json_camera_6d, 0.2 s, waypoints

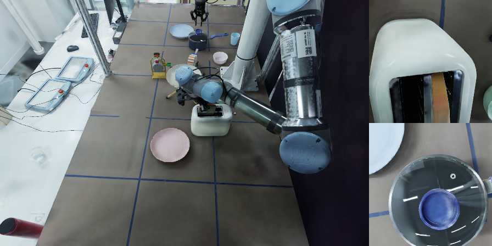R 110 -770 1501, -1 57 82, 97 19 -12, 40. L 122 -93 1034, 40 32 86, -3 -93 36, 20. Camera 1008, 1 -57 -82
{"right": {"position": [0.110, -0.770, 1.501], "rotation": [0.225, -0.797, 0.560, 0.974, 0.192, -0.118], "gripper": 0.040}, "left": {"position": [0.122, -0.093, 1.034], "rotation": [-0.915, 0.172, 0.365, -0.030, -0.931, 0.364], "gripper": 0.020}}

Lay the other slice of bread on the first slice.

{"right": {"position": [0.110, -0.770, 1.501], "rotation": [0.225, -0.797, 0.560, 0.974, 0.192, -0.118], "gripper": 0.040}, "left": {"position": [0.125, -0.089, 1.040], "rotation": [-0.914, 0.174, 0.367, -0.031, -0.930, 0.366], "gripper": 0.019}}
